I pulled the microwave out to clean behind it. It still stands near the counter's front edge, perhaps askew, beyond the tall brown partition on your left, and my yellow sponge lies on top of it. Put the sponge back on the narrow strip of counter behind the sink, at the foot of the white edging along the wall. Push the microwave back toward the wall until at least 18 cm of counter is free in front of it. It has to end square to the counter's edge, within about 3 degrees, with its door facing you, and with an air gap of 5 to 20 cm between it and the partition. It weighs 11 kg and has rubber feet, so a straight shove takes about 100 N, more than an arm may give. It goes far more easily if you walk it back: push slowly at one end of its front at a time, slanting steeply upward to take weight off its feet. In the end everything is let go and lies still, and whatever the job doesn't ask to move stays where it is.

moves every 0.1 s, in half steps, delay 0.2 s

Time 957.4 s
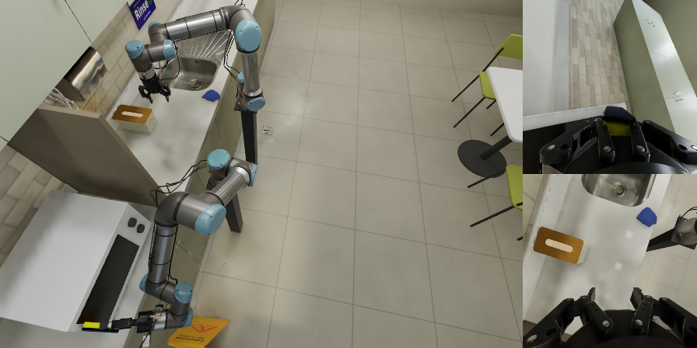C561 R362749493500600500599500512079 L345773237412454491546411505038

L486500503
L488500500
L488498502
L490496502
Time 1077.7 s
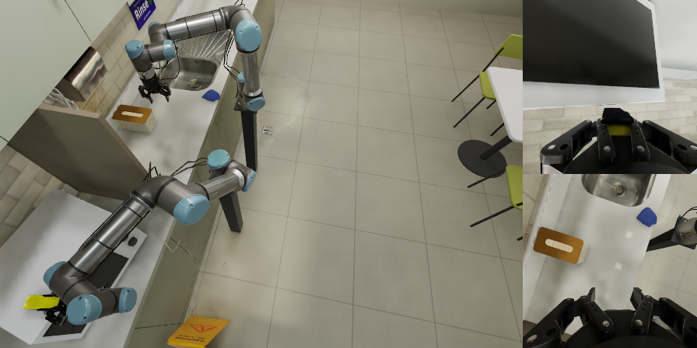C561 R362749493500600500599500512079 L306745255401515498502498400037

L546492485481502518490
L546494483479502518490
L543500478475500519490
L538504473471500520490
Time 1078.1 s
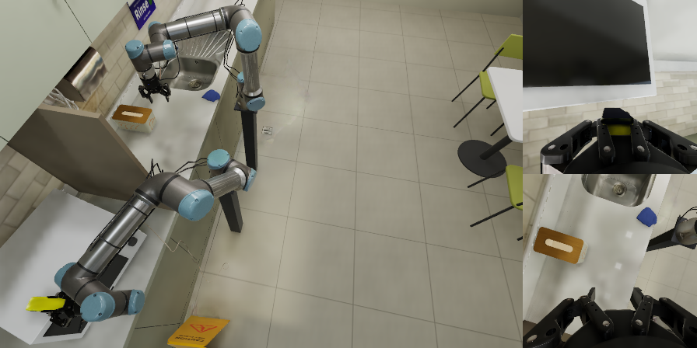C561 R362749493500600500599500512079 L312744254400507498502492400037

L535510467467498520490
L532512466465498521490
L530514464463498519490
L530514464461498519490
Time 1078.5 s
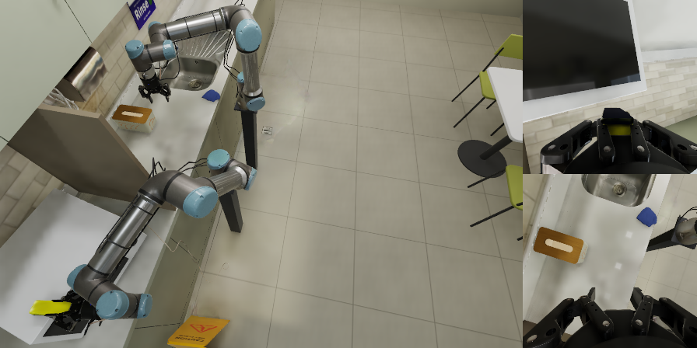C561 R362749493500600500599500512079 L316744250400499497503481402037

L530516466457498520490
L530518466455498520490
L531522468455496520490
L531522470453496521490
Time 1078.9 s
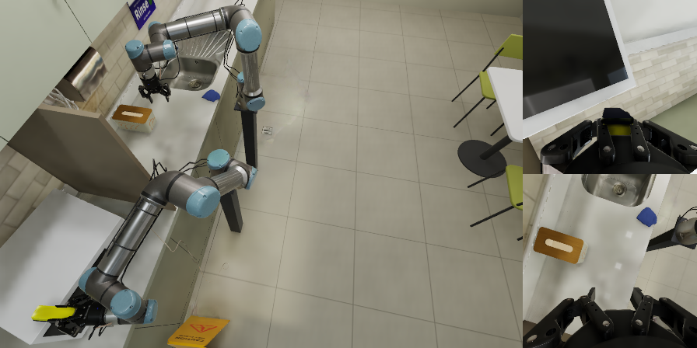C561 R362749493500600500599500512079 L319745246401490497506465406037

L529522472453496521490
L528520475451496521490
L527518479451496521490
L523518484451496521490
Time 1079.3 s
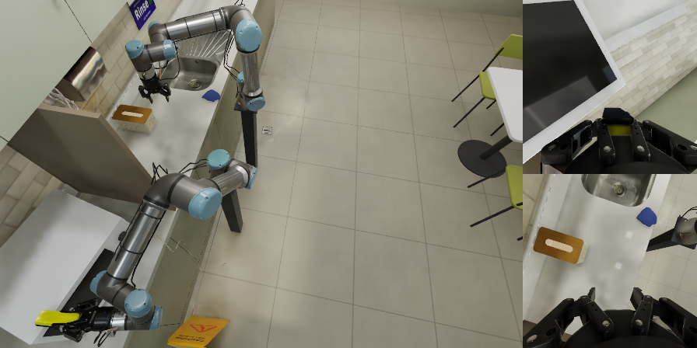C561 R362749493500600500599500512079 L322746243402482498511450414037

L518516487451496519490
L512516488451496519490
L505518483451496519490
L500522478451496519490
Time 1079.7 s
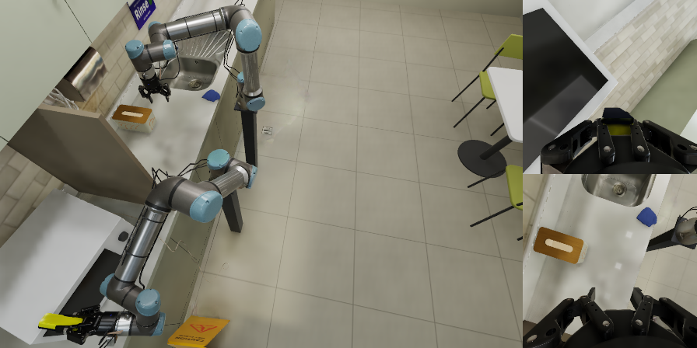C561 R362749493500600500599500512079 L325747240404472502518433428037

L495528472455494518490
L492528467457494518490
L492532465460492517490
L492534465464492517490
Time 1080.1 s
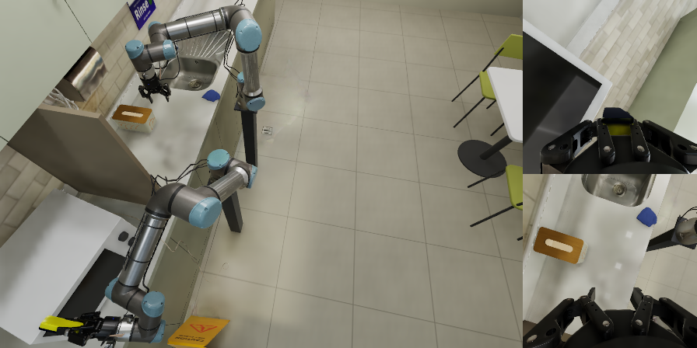C561 R362749493500600500599500512079 L325749238406466506524423441037

L494536465466492514490
L494538465470492514490
L494540467470490514490
L494540469472490513490
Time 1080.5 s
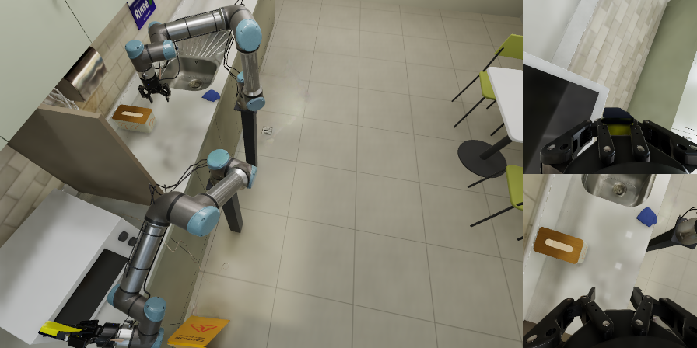C561 R362749493500600500599500512079 L324752234409461510531416455037

L497542470472490513490
L497544472474490513490
L497544474474490513490
L500544478476490513490
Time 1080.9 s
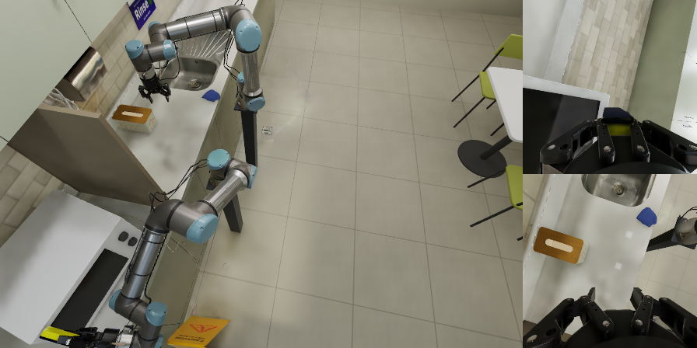C561 R362749493500600500599500512079 L323757230411456512538413469037

L501538482481492510490
L497536486481492510490
L496534491483494509490
L495532493485494509490
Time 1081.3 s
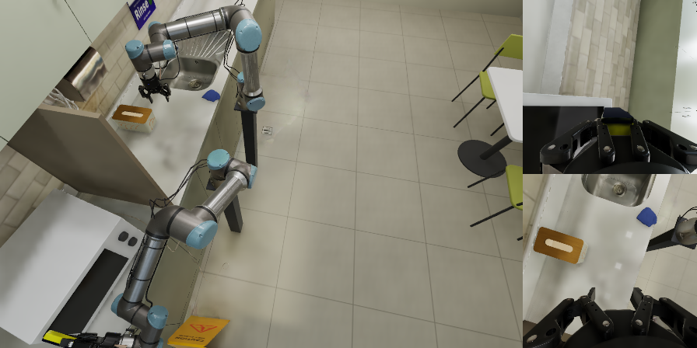C561 R362749493500600500599500512079 L323761227413453513544413479037

L491530498487494508490
L488526502489496508490
L487524504489496508490
L485522505491496508490
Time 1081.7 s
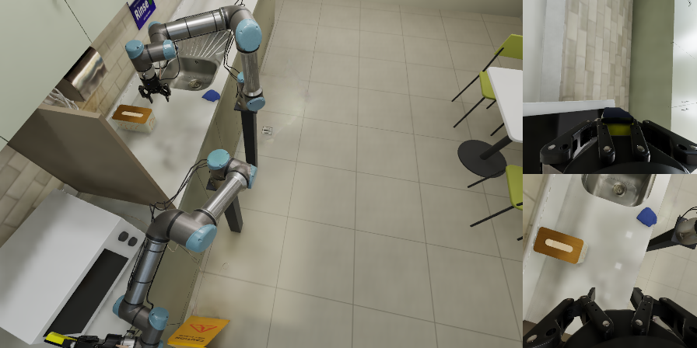C561 R362749493500600500599500512079 L322765226414451514548413486037

L489518504493498505490
L489514504494498503490
L491510504
L491508504
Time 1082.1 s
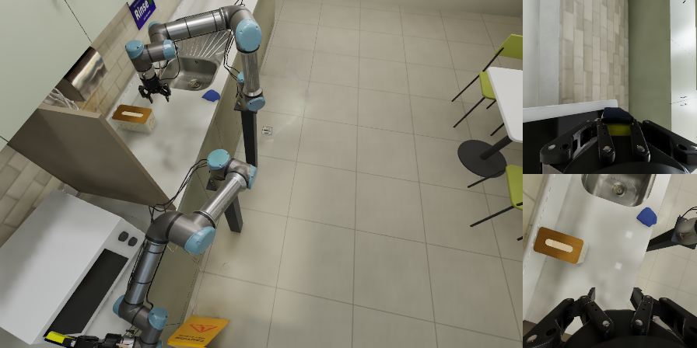C561 R362749493500600500599500512079 L321767227415449514550414490037

L492506503
L492506503
L492506501
L491506504
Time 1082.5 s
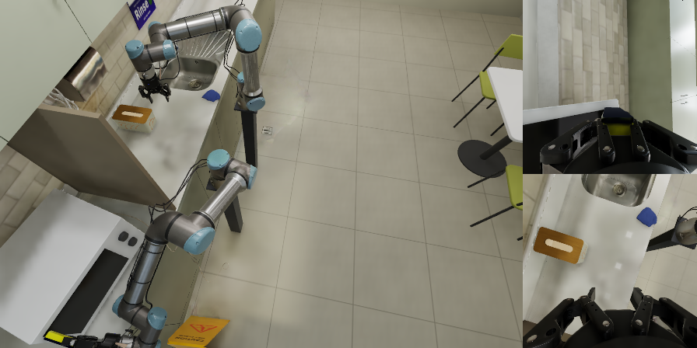C561 R362749493500600500599500512079 L319767227416448515551414492037

L491504504
L491504504
L491504504
L492504503
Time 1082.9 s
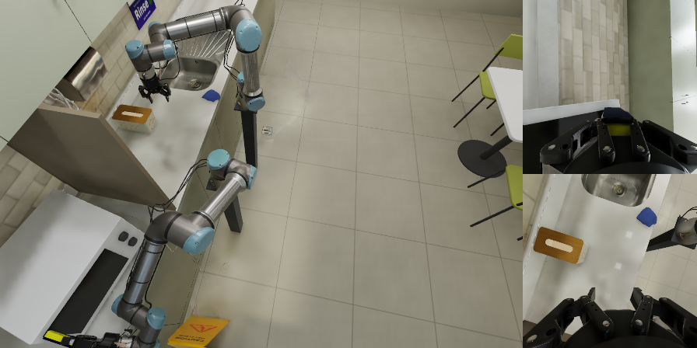C561 R362749493500600500599500512079 L319767227416448515551414492037

L491504504
L491504506
L491502506
L489502506
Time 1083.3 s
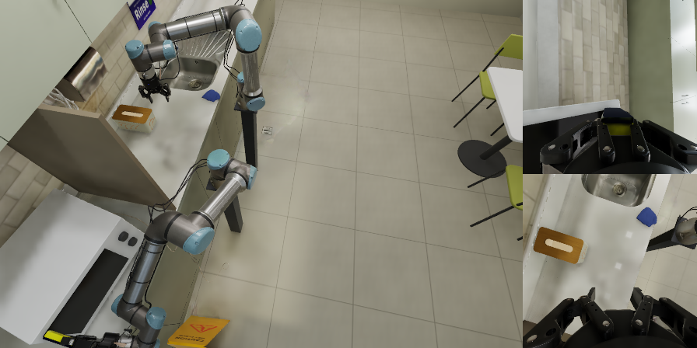C561 R362749493500600500599500512079 L318767227416448514551414492037

L487502508
L487502508
L485502509
L483502509
L484502511
L482500511
L480500512
L480500512
L480500514
L480500514
L480500514
L480500514
L480500512
L480500512
L480500512
L480500512
L482498513
L482498513
L482498513
L482498513
L482498513
L480498512
L480496512
L478494512
L477494510
L477492510
L476492511
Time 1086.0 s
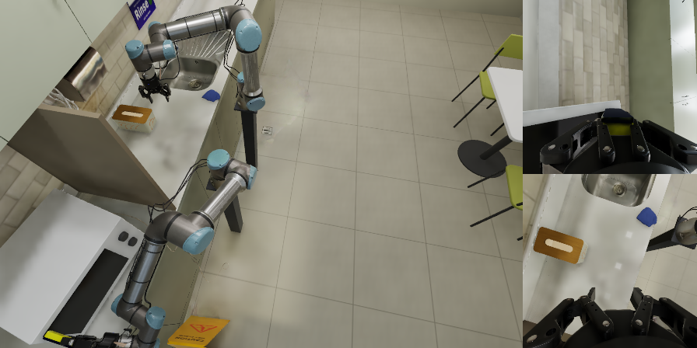C561 R362749493500600500599500512079 L318768227415448513551414492037

L476490511
L476490511
L474492511500504500490
L474492511
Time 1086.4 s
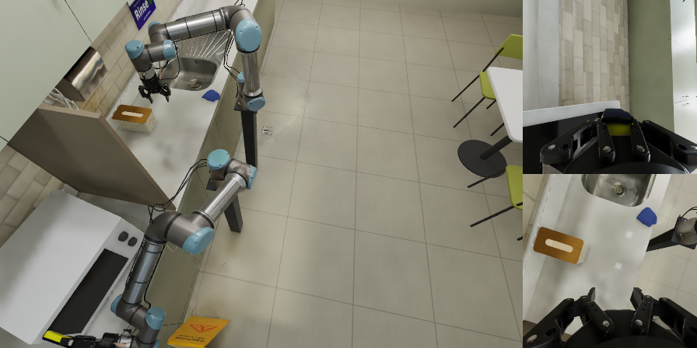C561 R362749493500600500599500512079 L318767227415449514551414491037

L474492511
L476494513
L476498513
L476498513
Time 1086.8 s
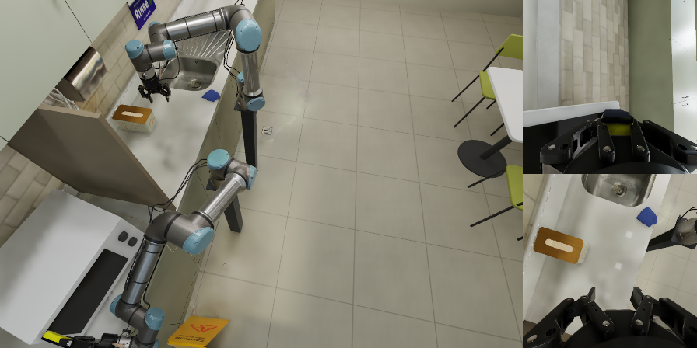C561 R362749493500600500599500512079 L317766227415448514551414491037

L476498513
L476500513
L476500515
L476500515
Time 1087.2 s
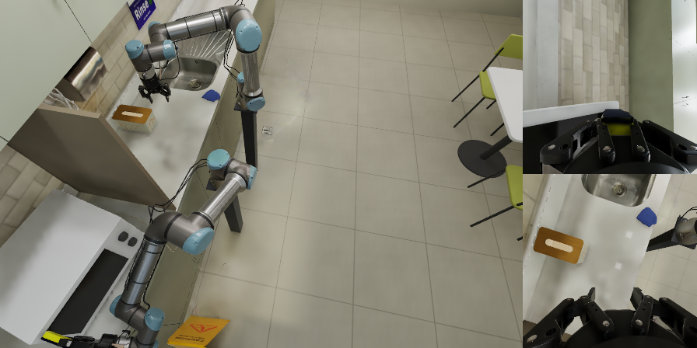C561 R362749493500600500599500512079 L317766226416448514551414491037

L476500515
L476500515
L476500515
L476500515
L476500515
L476498515
L476498515498500500490
L474496515
L472496515498498500490
L472494515
L472494515500496500490
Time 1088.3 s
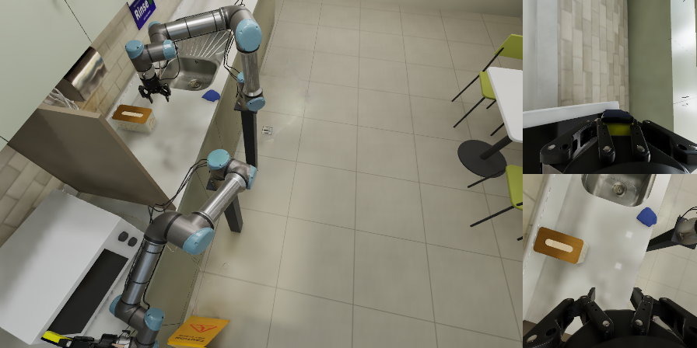C561 R362749493500600500599500512079 L317766226416448514551414491037

L471492518
L470490516
L468490516498496500490
L468490516
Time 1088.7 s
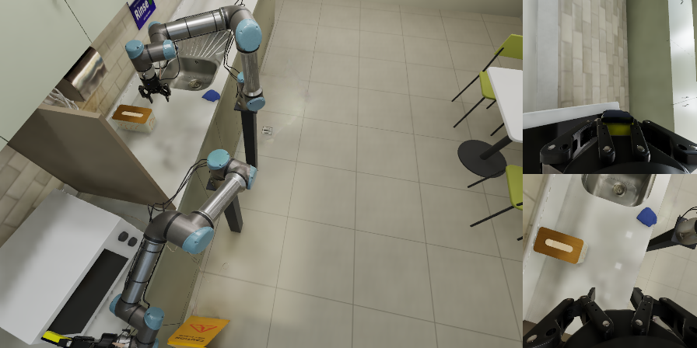C561 R362749493500600500599500512079 L317766226415448512551414492037

L469490518
L469490518
L467490518
L467492518
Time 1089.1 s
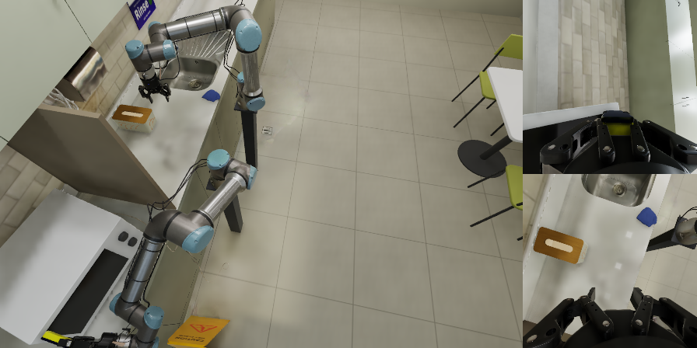C561 R362749493500600500599500512079 L317766226415448510551414493037

L467492518
L469492518
L467492518
L467492518
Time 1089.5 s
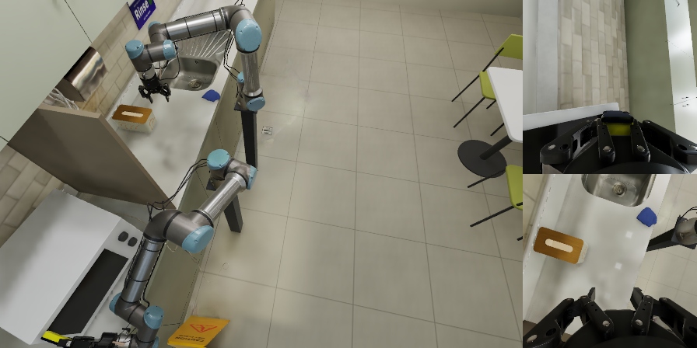C561 R362749493500600500599500512079 L317766226415448510551414493037

L467492518
L469492518
L469492518
L469492518
L469492520
L467494520
L467496520
L469496518
L469496520
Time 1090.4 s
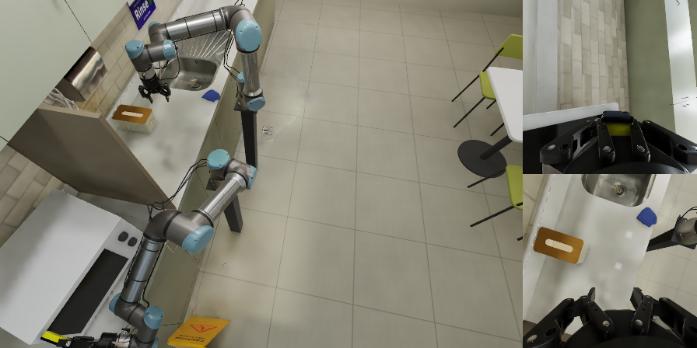C561 R362749493500600500599500512079 L317765226415448510551414493037

L471494520
L473494519
L471494518
L471494518
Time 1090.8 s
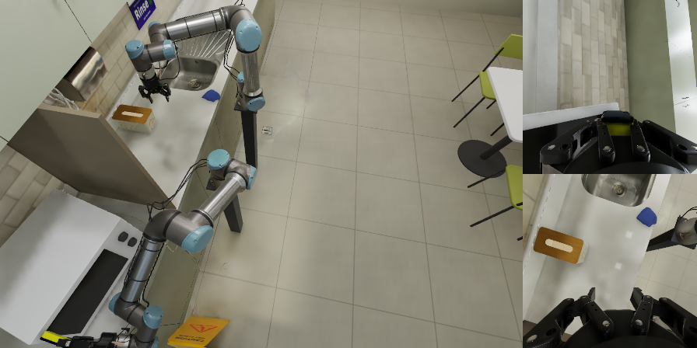C561 R362749493500600500599500512079 L317765226415448510552415493037

L471494518
L473494517
L475494517
L477494516
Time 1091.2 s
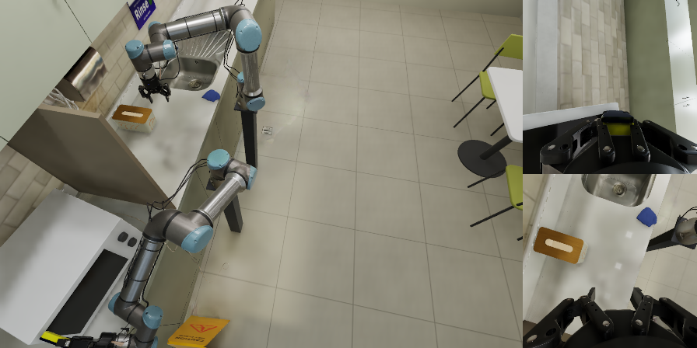C561 R362749493500600500599500512079 L316765226415448510552415494037

L477494516
L475494517
L475494517
L477494516498500500490
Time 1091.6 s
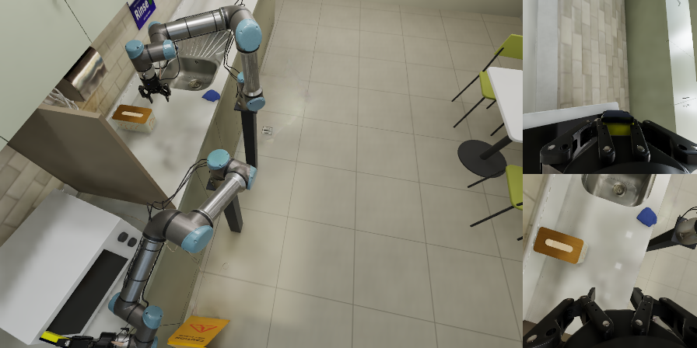C561 R362749493500600500599500512079 L316765226415448510551414493037

L477494516500498500490
L477492516
L477492516500496498490
L477492516500496500490
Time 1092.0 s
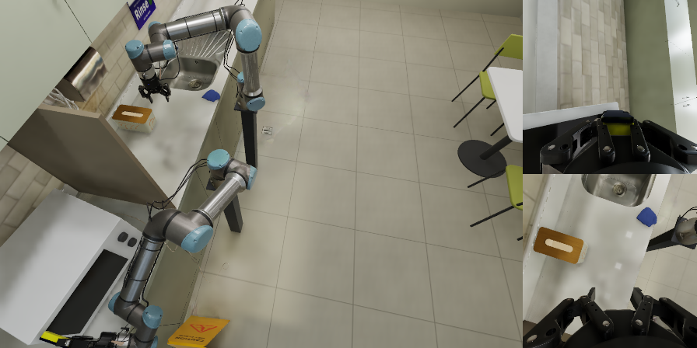C561 R362749493500600500599500512079 L316765226415448509552415494038

L477492516498494500490
L477492516
L477492516498494500490
L477490516
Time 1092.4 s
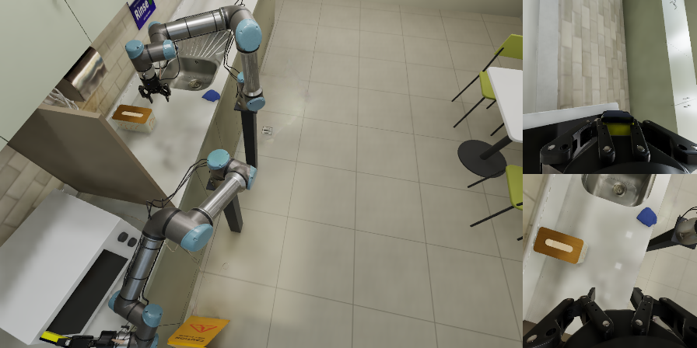C561 R362749493500600500599500512079 L316765226415448507551414495038

L476490515498494500490
L476490515
L476490515498494500490
L476490515
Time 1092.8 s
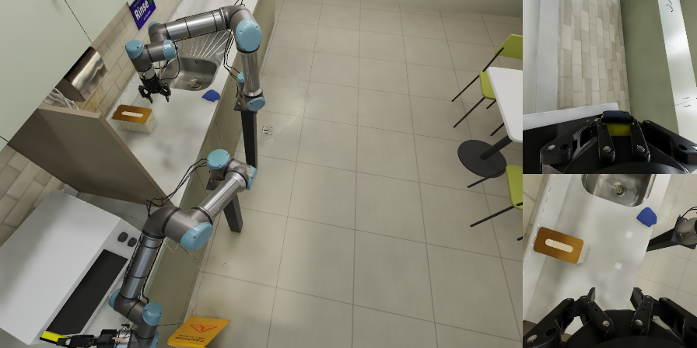C561 R362749493500600500599500512079 L316765227415448504552414497038

L476490515498494500490
L476490515
L476490515500494500490
L476492515
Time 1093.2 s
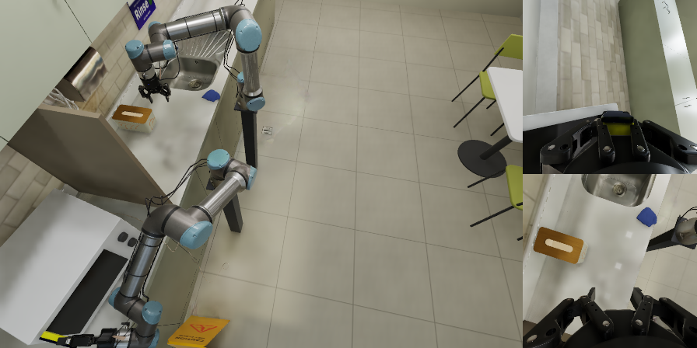C561 R362749493500600500599500512079 L317765227414448502552414498038

L476492515
L476492515
L476492515
L476492515
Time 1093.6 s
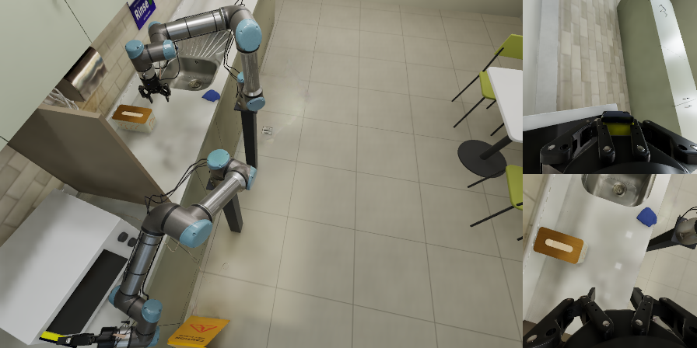C561 R362749493500600500599500512079 L317765227414448499552414499038

L476492513
L476494513
L476494513
L476494513
L476494515
L476492515
L476492515
L476494515
L474492513
L474492513
L472492513
L472492513
L470490514
L470490514
L468490512
L468490512
L466488512498500500490
L466490512
L464492513
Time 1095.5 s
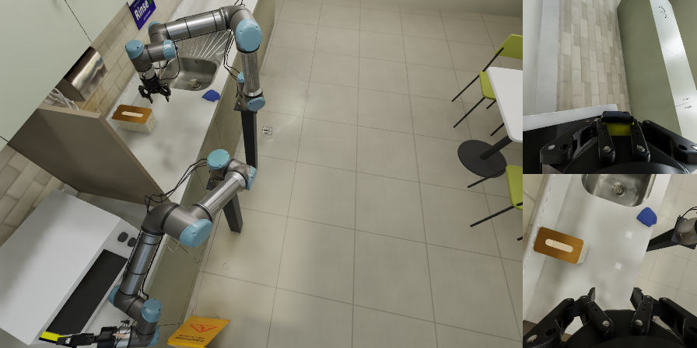C561 R362749493500600500599500512079 L317764227414448499552414499038

L464492515
L466490516
L468490516
L468490516
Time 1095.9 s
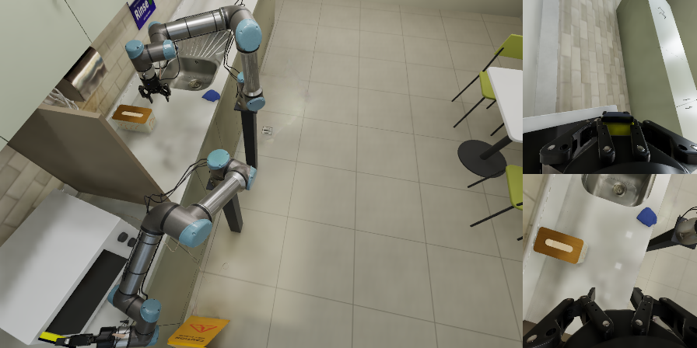C561 R362749493500600500599500512079 L316764226414448498552414500038

L468490516
L466490516
L468492516
L469492518
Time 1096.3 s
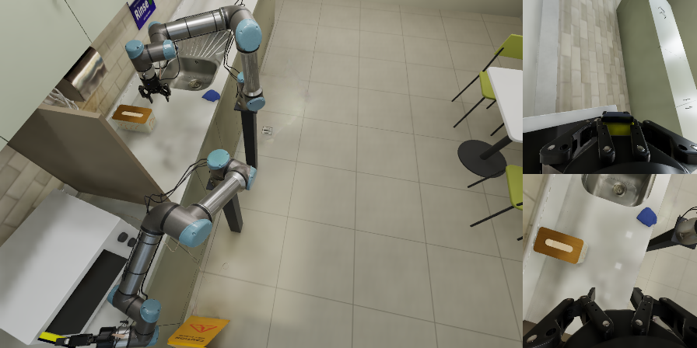C561 R362749493500600500599500512079 L316764226414448498552414500038

L471492518
L469492518
L469492518
L469492518
L469492518
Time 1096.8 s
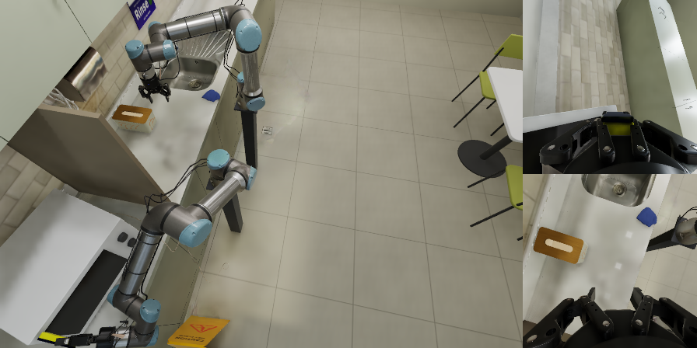C561 R362749493500600500599500512079 L316764226414448498552414500038

L471492518
L471494518
L471494518
L471492518
L471492518498500500490
L471492518
L471492518498498498490
L471492518498496498490
L471492518
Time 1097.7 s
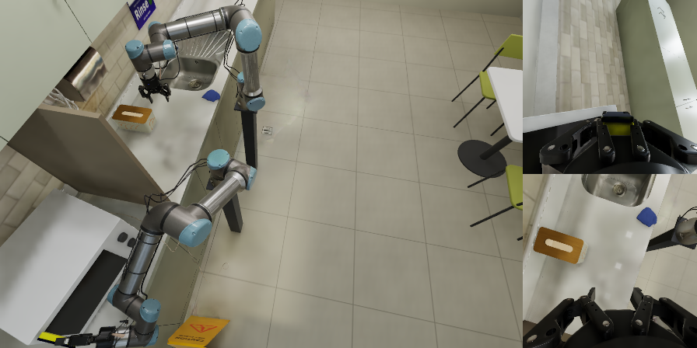C561 R362749493500600500599500512079 L316764226414448497552414500038

L471492518498496500490
L471492518
L471492518498496500490
L471492518498494500490
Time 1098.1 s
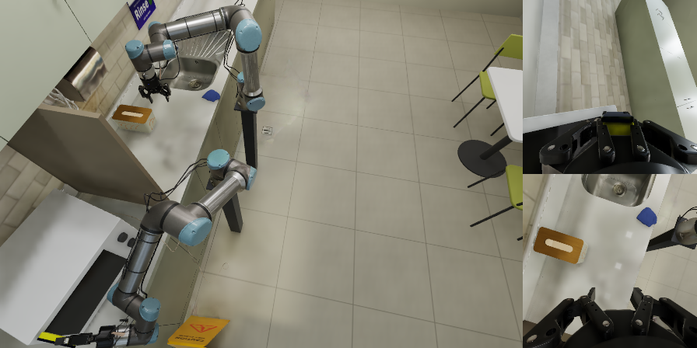C561 R362749493500600500599500512079 L316764226414449496551414502038

L471492518
L470492516498494500490
L468492516
L468492516
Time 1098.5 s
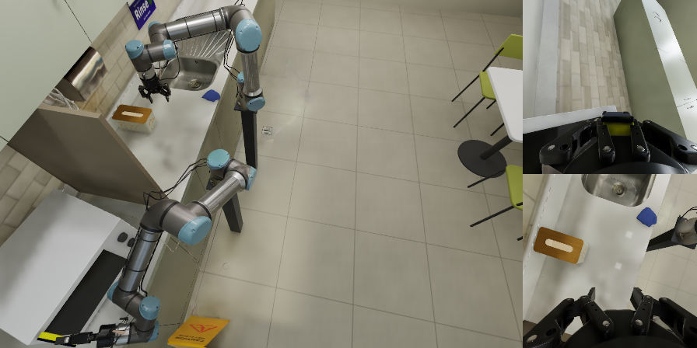C561 R362749493500600500599500512079 L316763227415449493551414503038

L468492516
L468494516
L468494516
L468494516
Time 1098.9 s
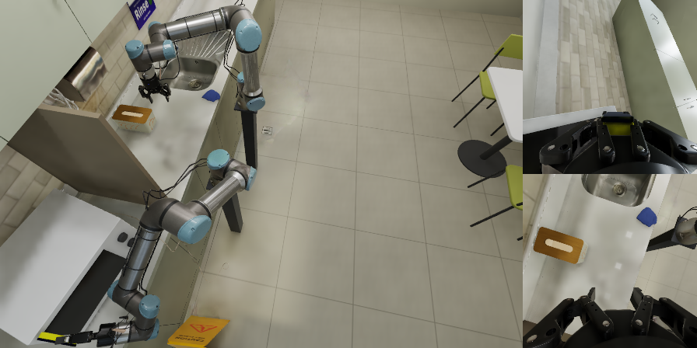C561 R362749493500600500599500512079 L316763227415448491551414505038

L468494516
L468494516
L468494516
L468494516
L468494516
L468494516
L468494516
L468494516
L468492514
L468492514
L466492512
L468492512
L470492512
L470492512
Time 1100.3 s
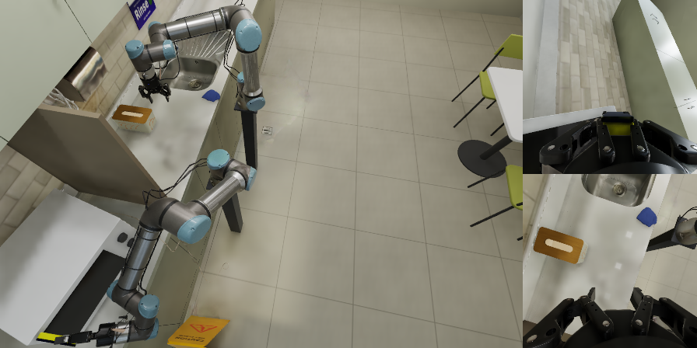C561 R362749493500600500599500512079 L316763227415448491551414505038

L470492512
L467494510
L467494510
L467496510
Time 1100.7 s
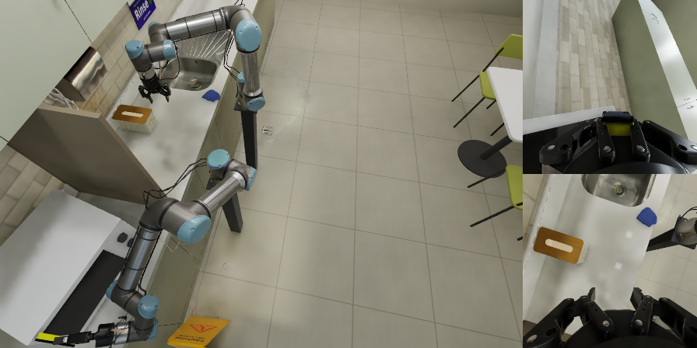C561 R362749493500600500599500512079 L315762226415448491551414505038

L467496510
L467496510
L465496510
L465496510
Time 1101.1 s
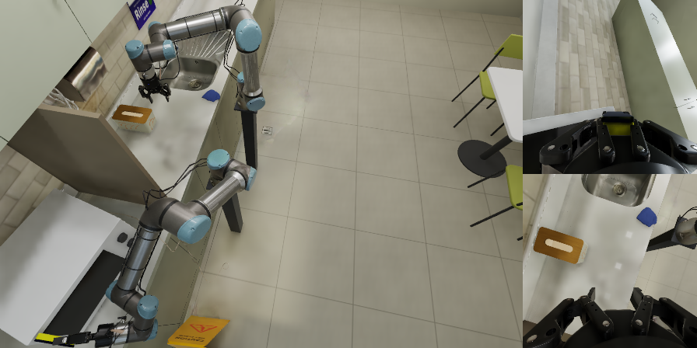C561 R362749493500600500599500512079 L315762226415448491551414505038

L466498512
L466498512
L468498512
L468498512
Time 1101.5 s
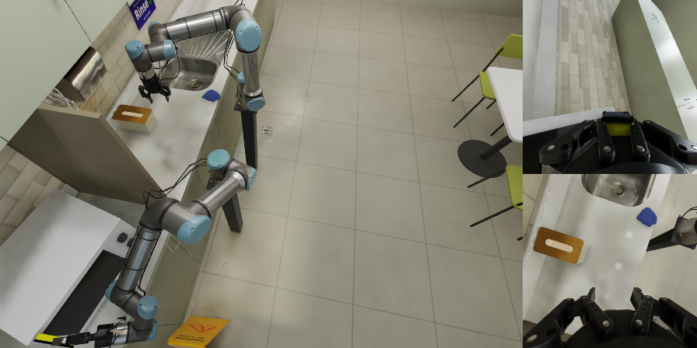C561 R362749493500600500599500512079 L315761226415448491551414505038

L470498514
L472500513
L470500514
L470500514
L470500514
L472500513
L470500514
L470500514
L472500513
L472500513
L470498512
L470498512
L470498512
L470498512
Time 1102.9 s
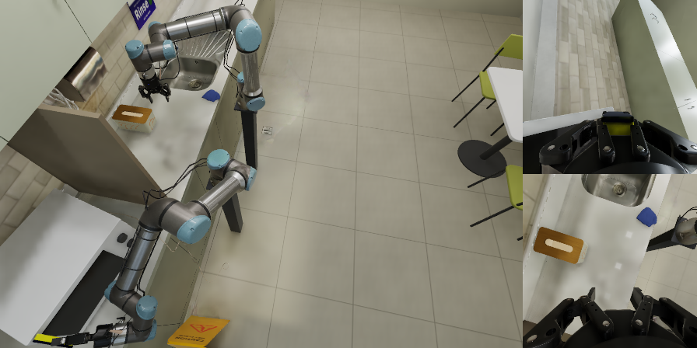C561 R362749493500600500599500512079 L314761226415448491551414505038

L469498510
L467496510
L467496510
L467498510
L467498510
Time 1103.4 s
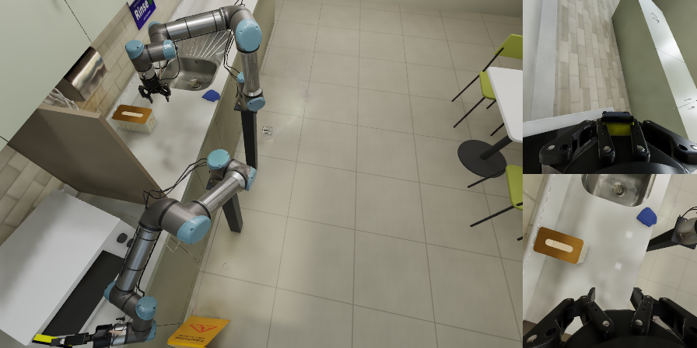C561 R362749493500600500599500512079 L314761225415448491551414505038

L465498510
L465498510
L465498510500504500490
L465498510
L465498510
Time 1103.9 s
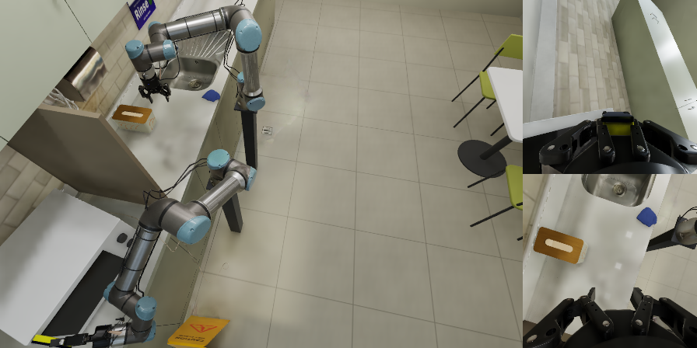C561 R362749493500600500599500512079 L314761225415448491552414505038

L465498510
L466500512
L466500512
L466500512
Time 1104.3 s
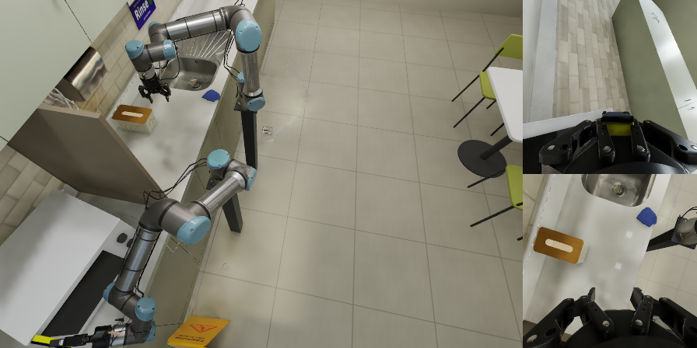C561 R362749493500600500599500512079 L314760225415448492552414504039

L466500514
L468500514
L468500514
L468500514
L468500514
L468500516
L470500516
L468500516
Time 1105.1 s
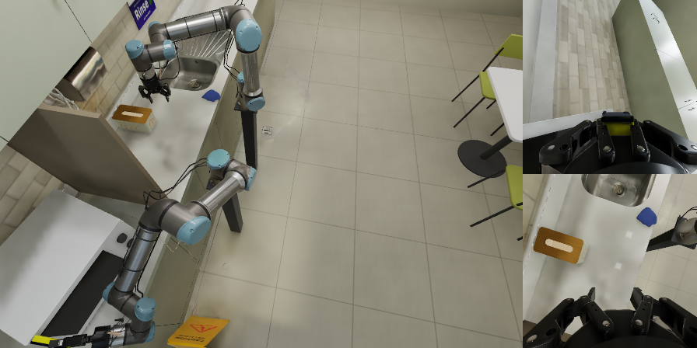C561 R362749493500600500599500512079 L314760224415448491552414504039

L468500514
L468500514
L466500514
L466500514
L466500512
L466500512
L466500512
L466500512
L464498513
L463498511
L463498511
L463498511498504498490
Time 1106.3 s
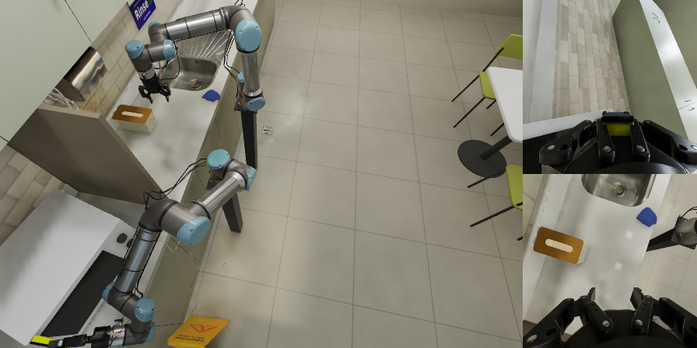C561 R362749493500600500599500512079 L313760224415448492552414504039

L461498511
L461498511
L461500511
L464500513
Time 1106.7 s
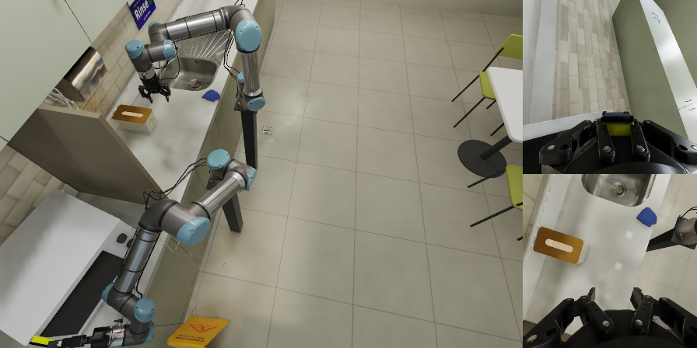C561 R362749493500600500599500512079 L313760224415448492551414504039

L464500513
L464500513
L464500513
L464500513
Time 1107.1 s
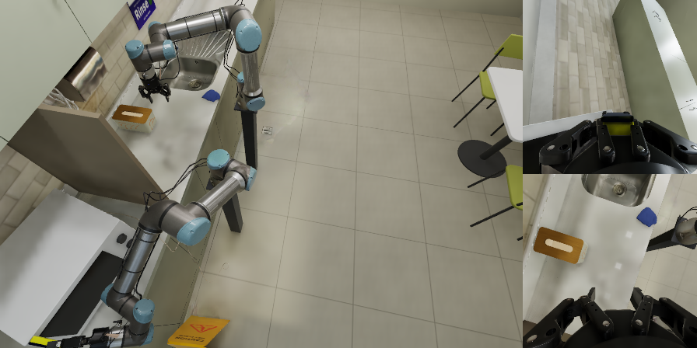C561 R362749493500600500599500512079 L313760224415449493551414504039

L464500513
L464500513
L464500513
L464500515
L466500516
L466500516
